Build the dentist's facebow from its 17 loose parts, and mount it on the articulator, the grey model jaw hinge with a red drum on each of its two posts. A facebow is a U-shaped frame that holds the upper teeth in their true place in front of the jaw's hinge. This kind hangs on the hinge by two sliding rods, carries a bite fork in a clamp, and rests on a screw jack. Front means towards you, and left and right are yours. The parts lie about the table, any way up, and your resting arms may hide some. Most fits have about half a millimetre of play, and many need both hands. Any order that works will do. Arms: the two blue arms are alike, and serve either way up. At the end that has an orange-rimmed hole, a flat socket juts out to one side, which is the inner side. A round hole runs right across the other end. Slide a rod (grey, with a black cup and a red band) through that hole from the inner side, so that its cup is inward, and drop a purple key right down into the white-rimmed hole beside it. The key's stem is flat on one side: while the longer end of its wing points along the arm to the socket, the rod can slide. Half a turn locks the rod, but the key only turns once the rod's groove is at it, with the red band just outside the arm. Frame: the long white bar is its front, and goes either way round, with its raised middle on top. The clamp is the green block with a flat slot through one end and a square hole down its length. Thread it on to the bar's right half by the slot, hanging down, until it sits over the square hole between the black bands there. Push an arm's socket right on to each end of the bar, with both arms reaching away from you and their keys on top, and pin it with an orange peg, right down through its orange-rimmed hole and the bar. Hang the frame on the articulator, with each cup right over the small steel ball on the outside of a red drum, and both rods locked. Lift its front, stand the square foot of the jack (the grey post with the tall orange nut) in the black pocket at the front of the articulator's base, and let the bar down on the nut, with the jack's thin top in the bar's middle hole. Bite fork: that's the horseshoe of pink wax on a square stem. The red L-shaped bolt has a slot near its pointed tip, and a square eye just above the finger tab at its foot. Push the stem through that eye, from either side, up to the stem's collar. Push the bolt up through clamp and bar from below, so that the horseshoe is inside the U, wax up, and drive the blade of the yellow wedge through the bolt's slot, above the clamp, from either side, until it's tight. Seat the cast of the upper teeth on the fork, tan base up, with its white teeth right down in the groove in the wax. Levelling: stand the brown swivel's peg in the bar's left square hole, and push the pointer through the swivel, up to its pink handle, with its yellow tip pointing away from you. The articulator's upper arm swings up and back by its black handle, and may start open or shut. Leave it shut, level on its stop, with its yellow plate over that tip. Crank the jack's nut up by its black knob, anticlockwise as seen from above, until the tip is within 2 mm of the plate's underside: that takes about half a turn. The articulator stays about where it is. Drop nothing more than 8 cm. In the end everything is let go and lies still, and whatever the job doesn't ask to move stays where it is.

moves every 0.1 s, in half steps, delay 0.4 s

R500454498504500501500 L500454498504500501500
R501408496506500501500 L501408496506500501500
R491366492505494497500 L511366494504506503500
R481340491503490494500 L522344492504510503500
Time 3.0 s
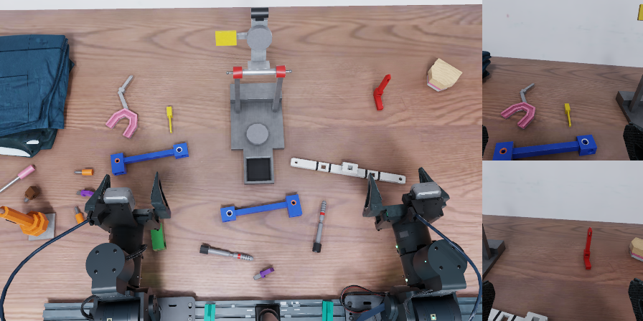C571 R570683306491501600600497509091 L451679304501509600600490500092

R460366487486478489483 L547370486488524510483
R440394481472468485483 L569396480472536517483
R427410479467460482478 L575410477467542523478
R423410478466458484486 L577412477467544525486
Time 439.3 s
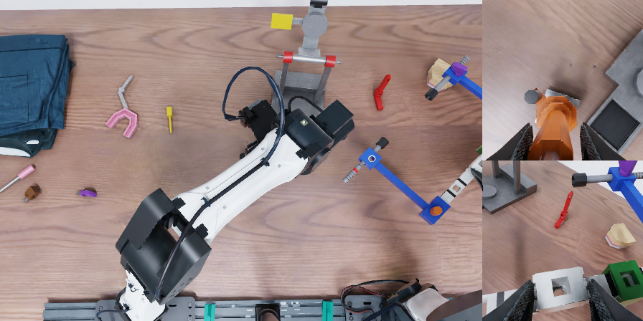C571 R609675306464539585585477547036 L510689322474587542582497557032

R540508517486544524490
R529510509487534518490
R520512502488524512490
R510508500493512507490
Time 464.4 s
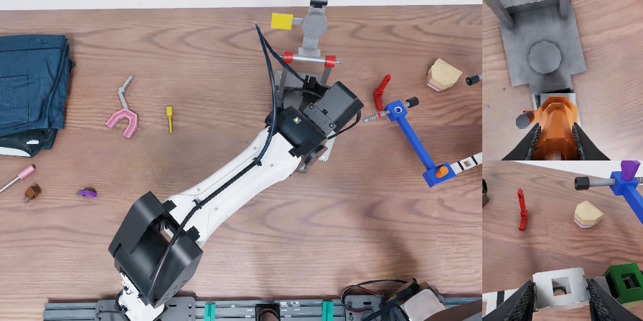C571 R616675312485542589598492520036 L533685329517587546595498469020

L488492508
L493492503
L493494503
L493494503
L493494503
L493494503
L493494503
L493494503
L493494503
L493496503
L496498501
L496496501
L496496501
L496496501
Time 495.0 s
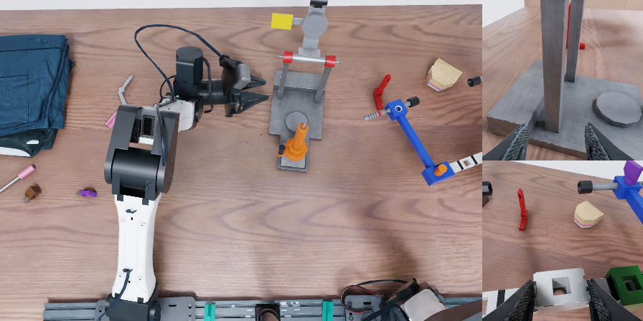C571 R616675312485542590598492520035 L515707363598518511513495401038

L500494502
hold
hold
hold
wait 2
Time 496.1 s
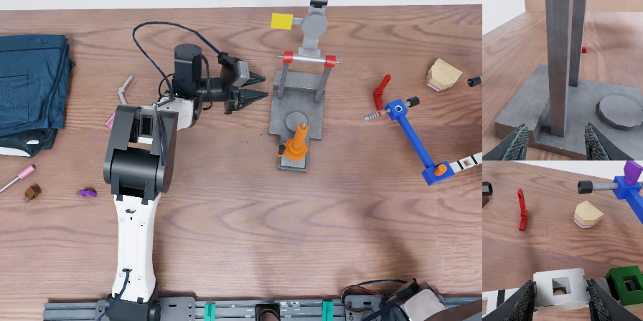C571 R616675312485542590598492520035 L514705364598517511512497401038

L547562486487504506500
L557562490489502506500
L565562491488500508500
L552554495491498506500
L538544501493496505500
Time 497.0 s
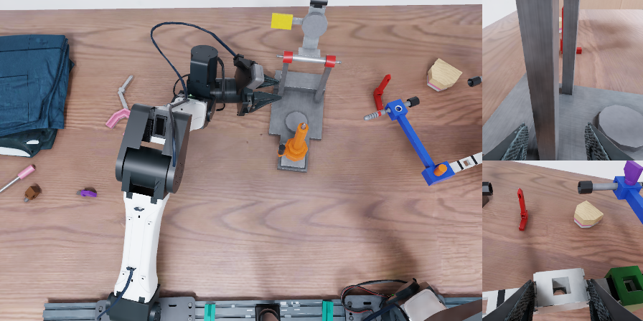C571 R616675312485542590598492520035 L523707364598518509509499400038

L514548492489498506500
L514548492489498506500
L504520501493496503500
L496490509500494502500
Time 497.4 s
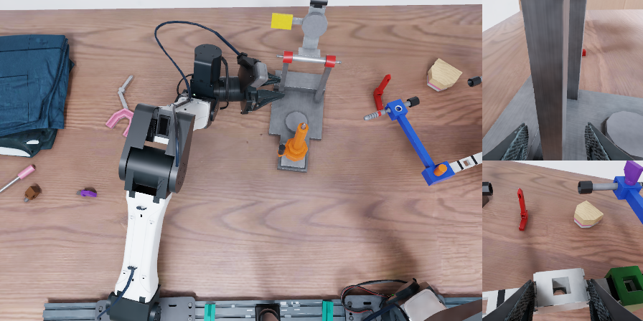C571 R616675312485542590598492520035 L524707365598518509510499400038

L496492509500494502500
L501492506500494502500
L503494505
L503494505
L503494505
L503494505
L503494505
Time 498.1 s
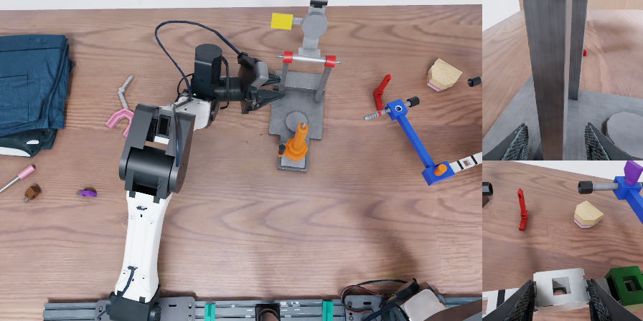C571 R616675312485542590598492520035 L524707365598518510510498401038

L503492505
L503494505
L504492503
L504492501
L504492501
L504492501
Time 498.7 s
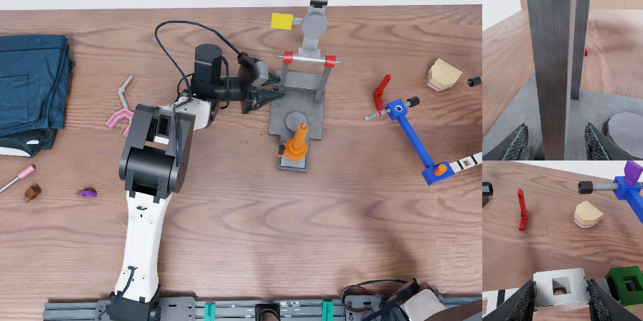C571 R616675312485542590598492520035 L524708365598518510511498401038

L510506492495498503500
L518520481491498506500
L513520484491498506500
L511518484493498505500
L503500494500500502500
L495484503504500499500
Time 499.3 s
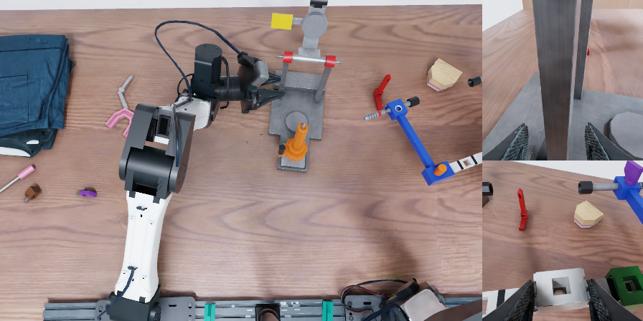C571 R616675312485542590598492520035 L524708366597519512512497401038

L495484503
L498484502
L502486498
L502486498
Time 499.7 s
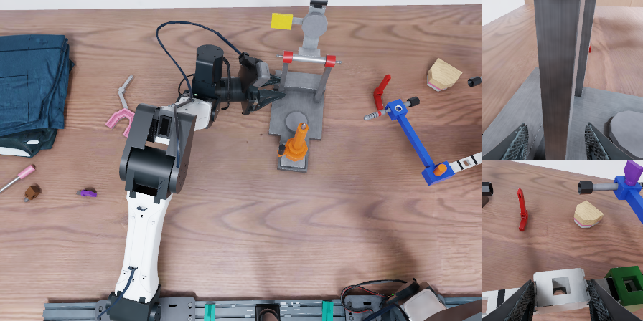C571 R616675312485542590598492520035 L525708366597520512513496401038

L502486498
L502486498
L502486498
L502488498
L502494498
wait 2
L500500498500502500491
L500502498500502500491
L500500498500502500482
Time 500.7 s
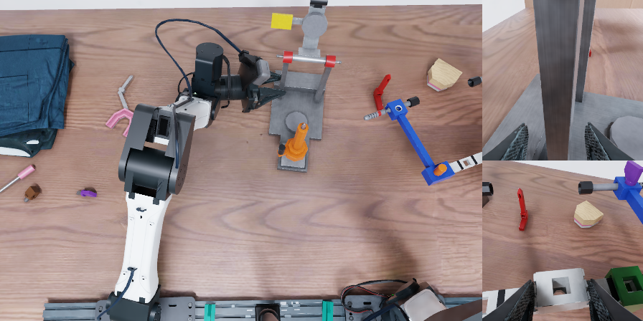C571 R616675312485542590598492520035 L525707366597520512513498401038

L500502498500500500482
L500502500500500500485
L500502500500500500488
L500502500500500500493
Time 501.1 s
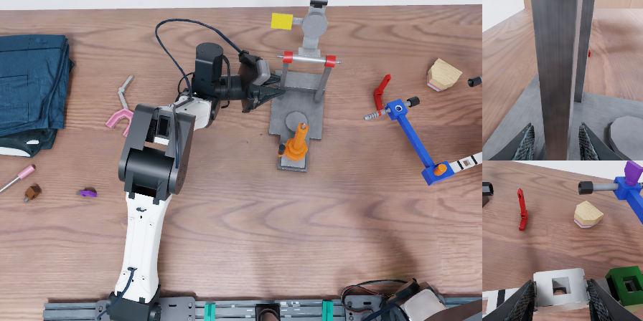C571 R616675312485542590598492520035 L525706366597519512513497401023

L500502502500500500493
L500502502500500500493
hold
hold
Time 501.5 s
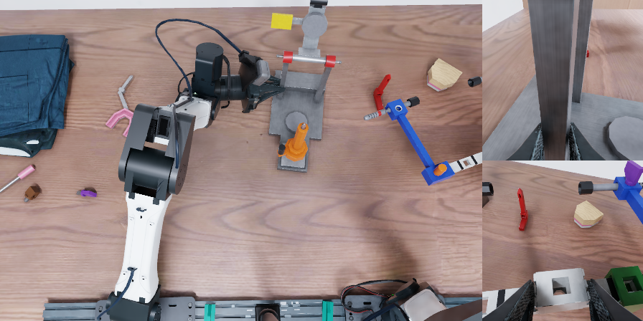C571 R616675312485542590598492520035 L525706365597519511512497401017

hold
L487512494496498501490
L472522485492496501490
L466522484492496501490
L463522481491496503490
L457522480494496501490
L451522477496496501490
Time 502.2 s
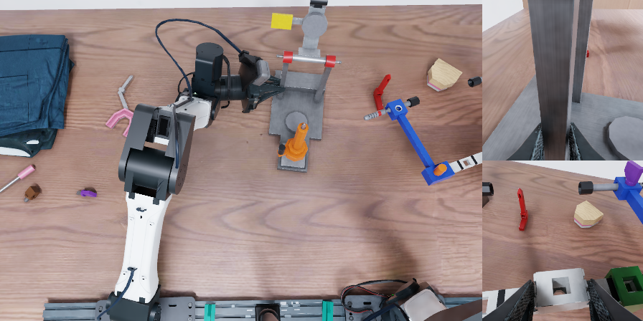C571 R616675312485542590598492520035 L525706365597519512512497401017

L445522476
L441522477496498501490
L437522476496496501490
L433522476
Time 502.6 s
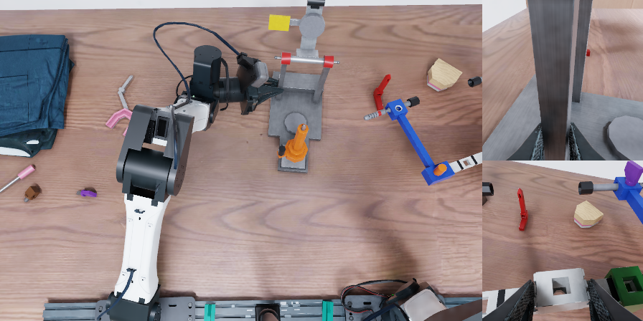C571 R616675312485542590598492520035 L523706364597520514515497401016

L431520475496496499490
L429520477
L427520477496494499490
L427520477496494499490
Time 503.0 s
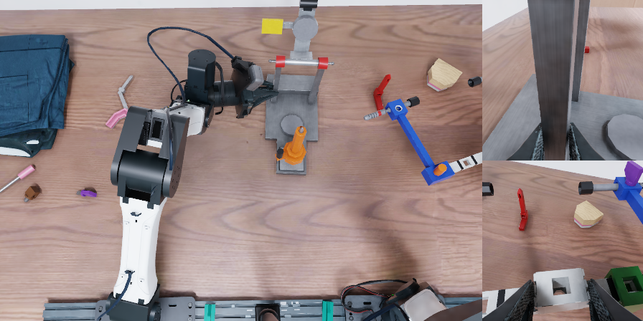C571 R616675312485542590598492520035 L520706362597520516517497402016

L427520477496494499490
L429520479496494499490
L429518479496494499490
L431518479496492499490
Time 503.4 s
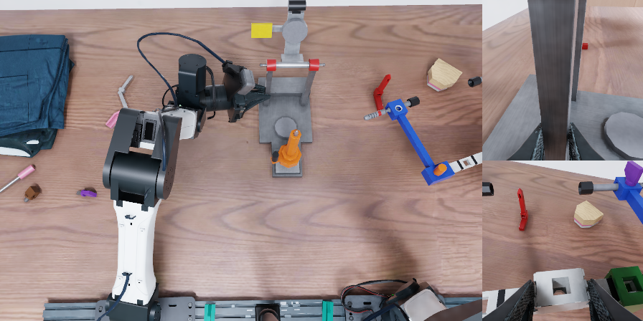C571 R616675312485542590598492520035 L515706360596520518519497402016

L431518479496492499490
L432518482496492499490
L436518482496492499490
L438518483496492499490
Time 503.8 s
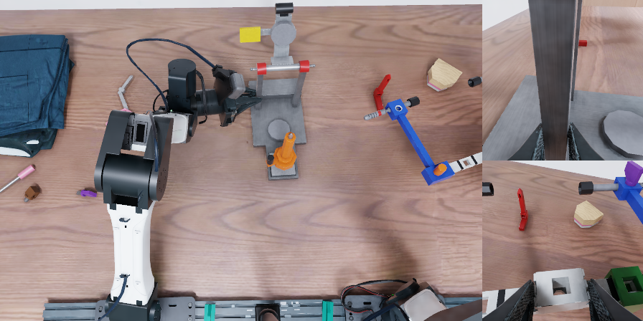C571 R616675312485542590598492520035 L510706358596520520521497402016

L440518485496492501490
L442518485496492501490
L447516488498494502490
L451516491496494501490
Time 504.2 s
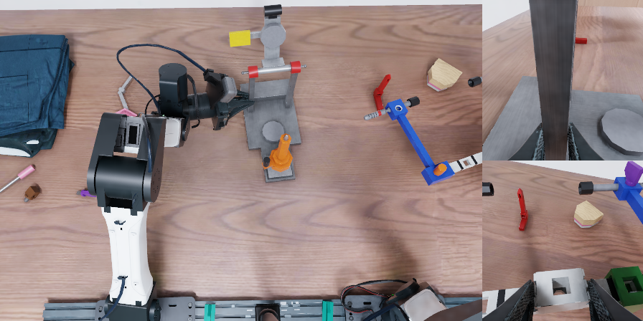C571 R616675312485542590598492520035 L506706356596519522522497403015

L455508500498494500490
L458500509500492498490
L460500509498492498490
L458502509498492500490
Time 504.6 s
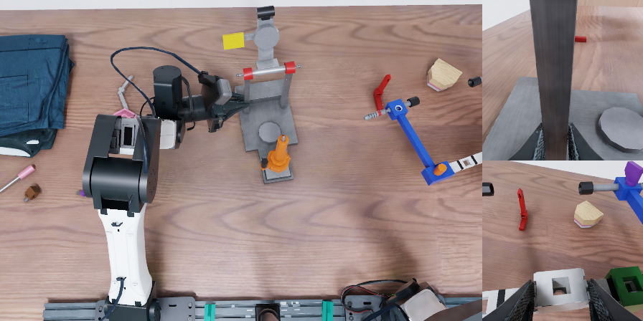C571 R616675312485542590598492520035 L504706356596520522523497403015

L458502509498492500490
L460500509500492498490
L460500509500492498490
L460502509498492500490
L458502509498492500490
L460500509498492498490
L460500509498492498490
L460502509498492500490
L458502509498492500490
L458500509500492498490
L460500509498492498490
L500500500500500500490
hold
hold
hold
hold
L500500500
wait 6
L492524497496502501490
L483548493489506502490
L474546495489510502490
L466544496492510501490
L458544496492510499490
L450544497492512499490
L445544498492512497490
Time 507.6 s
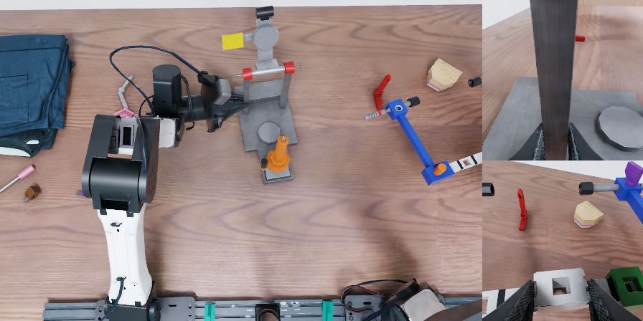C571 R616675312485542590598492520035 L504706355596521519520497402015

L443542500495510495490
L445544498493508495490
L445544498493508495490
L450544497493508495490
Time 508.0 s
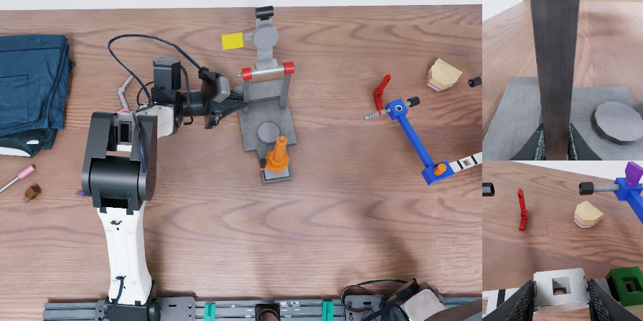C571 R616675312485542590598492520035 L502707356597522510511497401014

L452544495493506495490
L458544495493502495490
L465544494493498495490
L469546494491496494490
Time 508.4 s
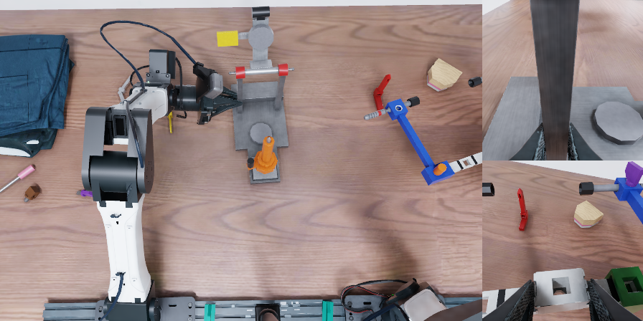C571 R616675312485542590598492520035 L499707356597522502503497400014

L469546494491496494490
L486528487493496495490
L504512480495498495490
L510518477490498498490
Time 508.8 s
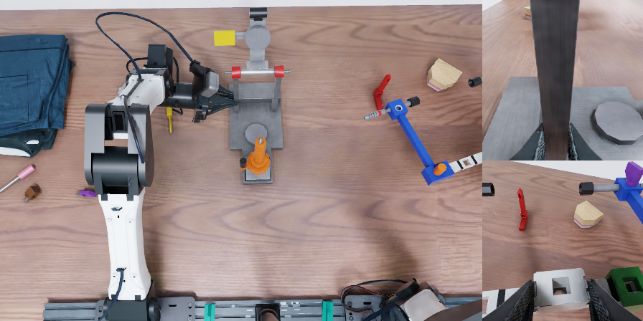C571 R616675312485542590598492520035 L498706356597522499500497400014

L518522477491498503490
L520522479491500503490
L516522480491500504490
L514522480491502504490
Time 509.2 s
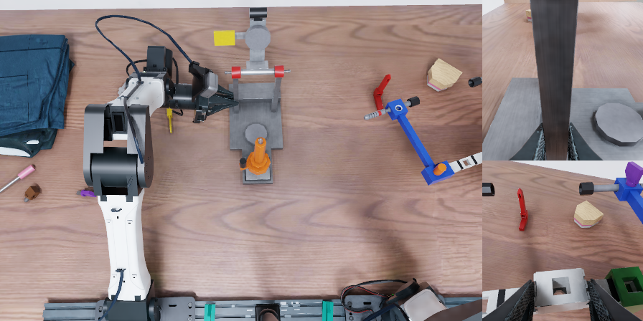C571 R616675312485542590598492520035 L498706356598520501501498400014

L514522480491502504490
L506510491496502501490
L498498500498500500490
hold
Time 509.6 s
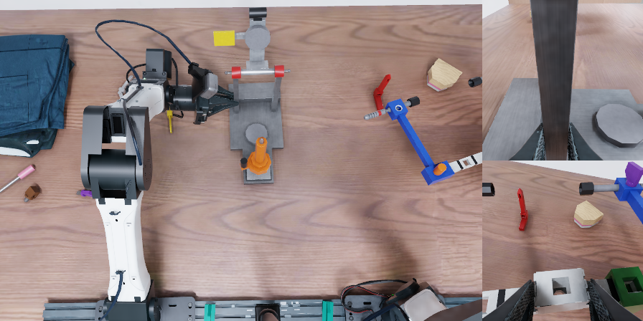C571 R616675312485542590598492520035 L498706356598520503503498400015

hold
L505500497
L505500497
L504500499
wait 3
L502500498498500500528
L502500498498500500528
L500500498498500500519
hold
hold
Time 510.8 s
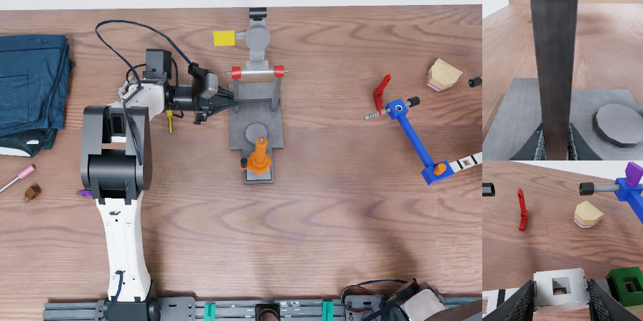C571 R616675312485542590598492520035 L498706356598520503503498400023

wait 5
R492462501500504498490 L494510491496496501500
R484424501501508494490 L485520483493490505500
R455398502501508492490 L479520480489486504500
R437386503506508491490 L475518481487484502500
R417406497503510496490 L468512488486480501500
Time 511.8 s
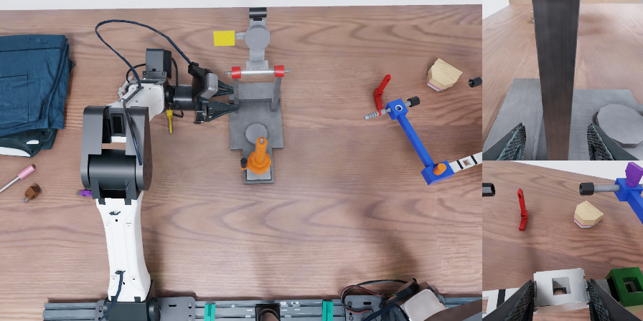C571 R615675312485543589598492520035 L498706357598520503504498400041

R414428495498514502490 L464510487484478501500
R422446494495518503490 L464508487484478501500
R432454494495522503490 L464510487484478499500
R444462494495526503490 L459510489484476499500
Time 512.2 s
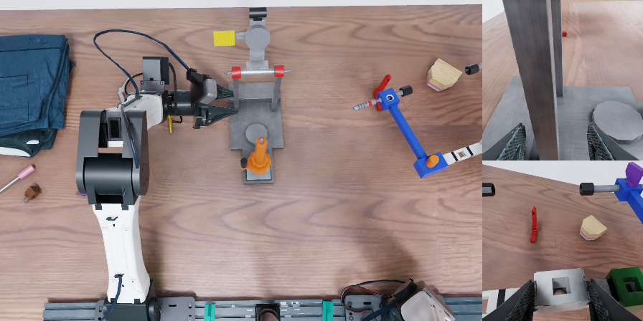C571 R603660312485541590597488521035 L496707354598520509509501400041

R454468496498528502490 L457512488482476499500
R466470496498530502490 L447494501484480499492
R474472497498530502490 L441474514488484500492
R478472498500532500490 L422448529481480503487
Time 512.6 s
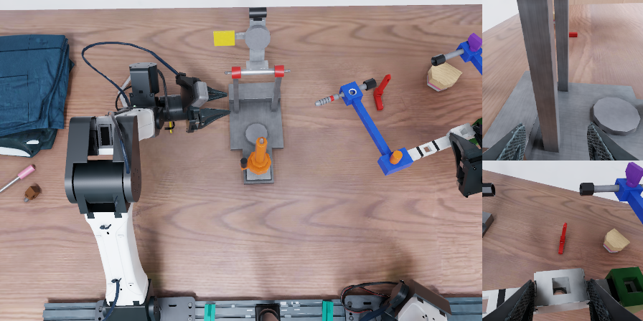C571 R585653311483543589597490524035 L491705353596519519519501402041

R478472500502532498490 L409420541481474507491
R479474502502532498490 L408386534476468508487
R483474505502532498490 L415366523470462507490
R481476507504534499490 L433360498463458503488
